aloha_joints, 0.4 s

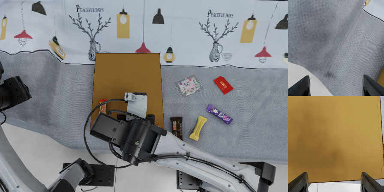R joints 69 90 89 -76 27 65, 183 36 214, 49 2 -87, 3 -100 -1, 61. L joints 38 74 92 -78 4 6, 232 396 289, 43 26 -87, 51 -86 0, 60. Camera 52 8 806, 34 1 -94, 4 -100 0
[0.661, 1.298, 1.607, -1.357, 0.064, 0.113, 0.61, 1.209, 1.571, 1.548, -1.332, 0.472, 1.130, 0.62]

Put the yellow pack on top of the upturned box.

[0.661, 1.298, 1.607, -1.357, 0.064, 0.113, 0.61, 1.120, 1.364, 1.389, -1.355, 0.461, 1.089, 0.63]
